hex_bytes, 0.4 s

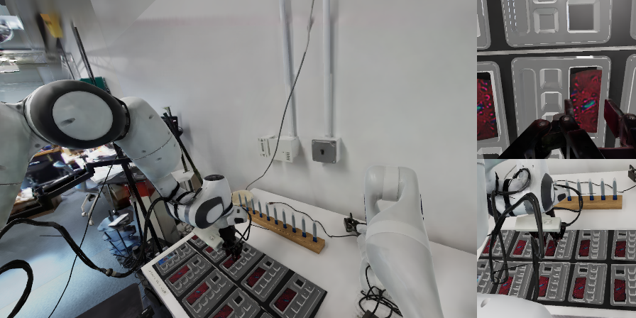R -125 604 582, 0 100 1, -69 0 72, 37. Camera 644, -5 34 94, 99 16 0

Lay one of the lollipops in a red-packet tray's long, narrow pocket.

5C653C69D7F856D7FA92C
